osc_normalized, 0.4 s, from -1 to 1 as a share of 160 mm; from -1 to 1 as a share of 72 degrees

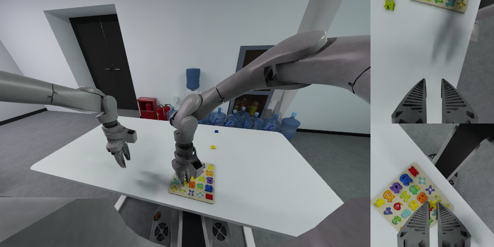R 100 32 55, 0 0 -100, -58 81 0, 22. L 198 358 87, 0 0 -100, -100 0 0, 45. Base. Camera -238 26 581, 87 0 -50, 0 -100 -1

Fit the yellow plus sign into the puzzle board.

[-0.026, 0.286, -0.093, -0.004, -0.001, -0.056, 0.72, 0.000, 0.000, 0.000, 0.000, 0.000, 0.000, 0.25, 0.000, 0.000, 0.000]
